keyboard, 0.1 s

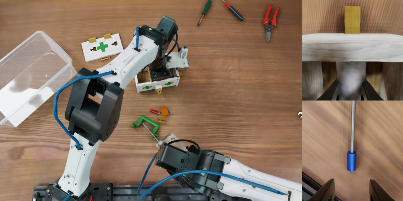R 90 724 31, -11 99 12, 73 0 68, 37. L 39 749 341, 19 98 4, 19 0 -98, 20. Camera 786, 0 95 31, 100 0 0

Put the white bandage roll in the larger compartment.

L> x3
